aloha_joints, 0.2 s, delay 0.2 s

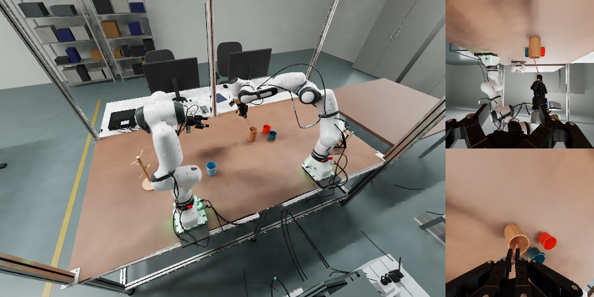R joints 30 32 19 -77 -22 92 18, 511 -132 261, -1 -34 -94, 55 -79 28, 8. L joints -7 10 1 -127 -78 94 -44, 463 212 324, -19 -96 -20, 98 -19 0, 89. Camera -558 478 1093, 66 -25 -71, -35 -94 0
[-0.130, 0.167, 0.020, -2.212, -1.360, 1.643, -0.773, 0.99, 0.518, 0.558, 0.325, -1.348, -0.392, 1.608, 0.317, 0.09]

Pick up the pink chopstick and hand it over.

[-0.130, 0.167, 0.020, -2.212, -1.360, 1.643, -0.773, 1.00, 0.578, 0.653, 0.318, -1.019, -0.404, 1.378, 0.246, 0.00]
